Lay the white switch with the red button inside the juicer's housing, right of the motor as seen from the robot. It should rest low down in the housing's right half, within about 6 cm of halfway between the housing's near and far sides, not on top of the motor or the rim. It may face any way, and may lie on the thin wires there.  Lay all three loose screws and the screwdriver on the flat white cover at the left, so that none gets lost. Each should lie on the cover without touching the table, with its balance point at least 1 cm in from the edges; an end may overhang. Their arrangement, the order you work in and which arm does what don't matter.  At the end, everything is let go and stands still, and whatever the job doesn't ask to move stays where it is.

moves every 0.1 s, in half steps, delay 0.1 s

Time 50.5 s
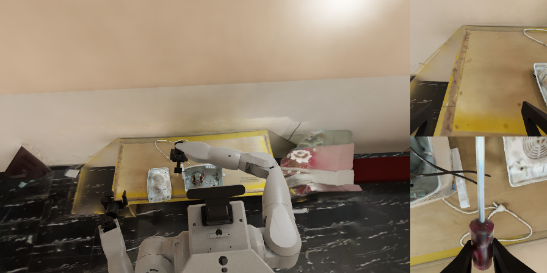C559 R451839407486598517401485504021e563783368 L366844359489540591599501511089e425821214

R412530457498508502490
R402544453500514502490
R394568454500518500490e388542455
R384580433498514502490e383544443
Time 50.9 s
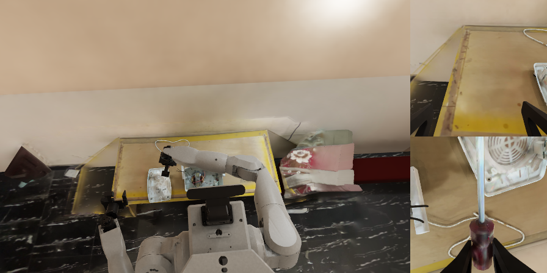C559 R435845403488597520402485514021e547787364 L366844359489540591599501511089e425821214

R400586432496512502490
R421586442498510502490
R455578468
R485576489
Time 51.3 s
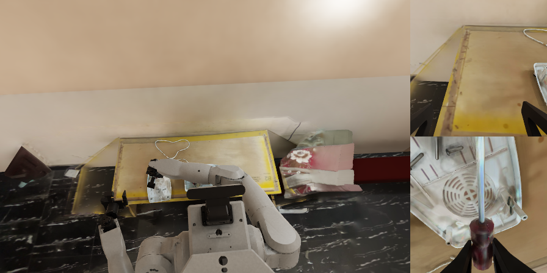C559 R417861392487597519404483521021e529794354 L366844359489540591599501511089e425821214

R502560500
R506546501
R500522496
R498508496
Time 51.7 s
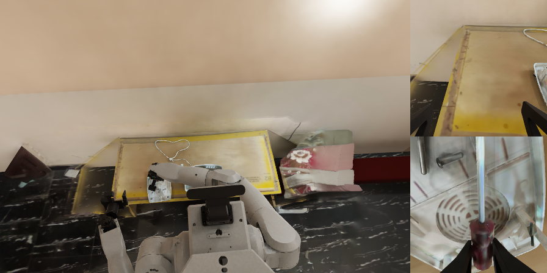C559 R418872393488597520404484524021e526797350 L366844359489540591599501511089e425821214

R495500493
R494498495
R496498496
R496498496
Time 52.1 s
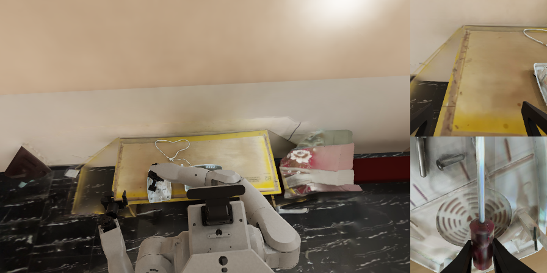C559 R418873392488597520404484524021e525797350 L366844359489540591599501511089e425821214

hold
hold
R498500498500500500514
R500500498500500500514
R500500500500500500513
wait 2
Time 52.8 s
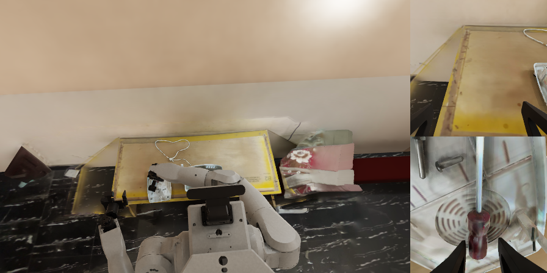C559 R417873392488597519404484524032e525797350 L366844359489540591599501511089e425821214

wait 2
R502486500
R504472500
R512444497500500500507
R526428498500502500507
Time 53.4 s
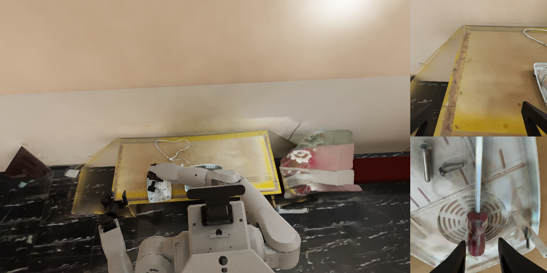C559 R417869390488597519404484522034e527796351 L366844359489540591599501511089e425821214

R546418498500502502532
R560420498502502500529
R561440496500500500540
R551456497500500500526
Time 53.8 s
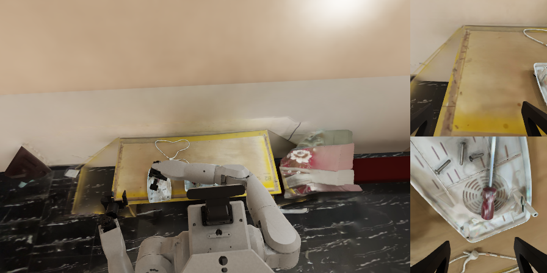C559 R425854388488597520404484522070e537794357 L366844359489540591599501511089e425821214

R528476501500502500514
R512492501
hold
hold
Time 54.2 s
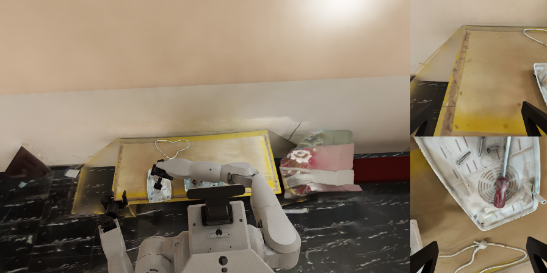C559 R430851388489597520404484522088e543793359 L366844359489540591599501511089e425821214

hold
hold
hold
hold
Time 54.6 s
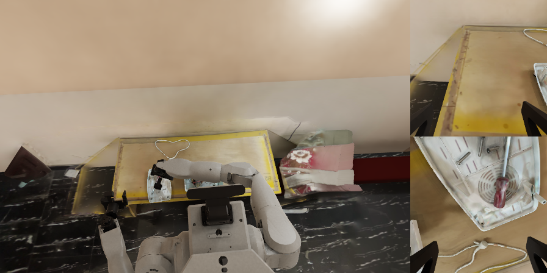C559 R430851388489597520404484523088e543793359 L366844359489540591599501511089e425821214

hold
hold
hold
hold
